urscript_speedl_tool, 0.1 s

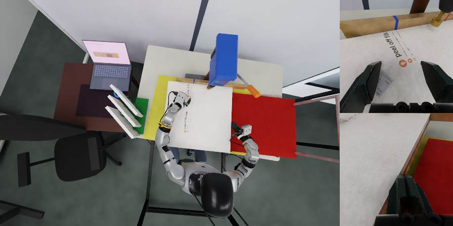R 415 775 35, -34 44 83, 94 10 34, 0. L 102 738 207, 52 51 69, 84 -16 -52, 61. Camera 884, 0 99 13, 100 0 0

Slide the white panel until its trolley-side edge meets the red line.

speedl(in_tool([0.019, -0.076, 0.056, 0.03, 0.00, -0.04]), a=5) # right
rq_move(255) # right
speedl(in_tool([0.023, 0.092, 0.066, -0.07, -0.10, 0.02]), a=5) # left
rq_move(63) # left
